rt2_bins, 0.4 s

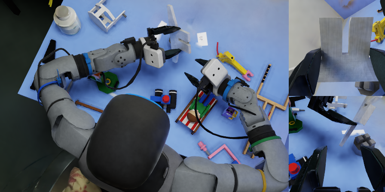R 288 -59 144, 32 85 -41, 95 -31 9, 44. L 343 9 162, 62 -78 -10, -57 -36 -74, 60. Camera -14 -32 1008, 20 8 -98, 36 -93 0

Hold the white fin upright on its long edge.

0 128 126 131 194 143 87 115 128 128 128 128 128 128 195
